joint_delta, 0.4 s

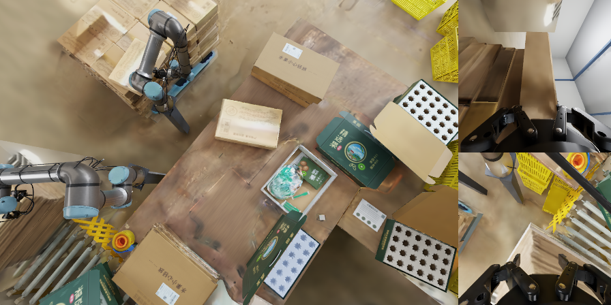R joints -69 -100 103 -100 -89 9, -369 -596 471, -11 -7 -99, 22 -98 5, 87. L joints -197 -29 127 -100 -32 -88, -296 578 41, -97 -26 -1, -1 0 100, 66. Camera 689 -138 1547, -5 16 -99, 95 30 0

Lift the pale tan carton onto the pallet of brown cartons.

R500500500500500500499 L497511492512497486521
